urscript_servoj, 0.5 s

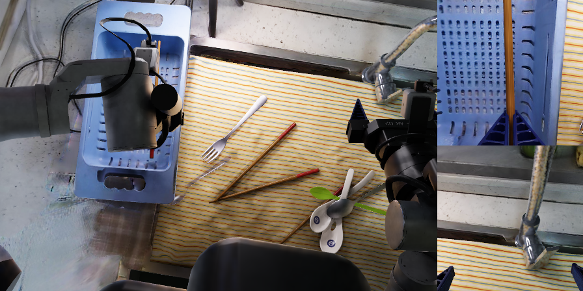R joints -10 -7 -7 -139 -15 86 -94, 436 -219 156, 81 13 -57, 16 -99 -1, 103. L joints -76 68 -76 -119 71 74 10, 361 188 81, 22 2 -97, 10 -99 0, 6. Camera 133 29 1056, 20 3 -98, 16 -99 0
servoj([-0.1719, -0.1138, -0.1294, -2.4308, -0.2677, 1.5083, -1.6355]) # right
rq_move(0) # right
servoj([-1.3315, 1.1826, -1.3197, -2.0723, 1.2309, 1.2965, 0.1680]) # left
rq_move(240) # left

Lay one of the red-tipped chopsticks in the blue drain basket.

servoj([-1.1531, 1.0982, -1.3486, -1.9338, 1.0696, 1.1850, 0.2556]) # left
rq_move(255) # left
